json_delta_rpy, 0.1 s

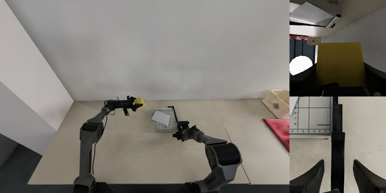R 320 -271 11, 36 0 -93, 2 -100 0, 50. L 536 39 147, 36 -88 -31, 92 39 -7, 57. Camera -87 -21 863, 69 2 -72, 0 -100 -3

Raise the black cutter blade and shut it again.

{"left": {"grip": 0.46}}
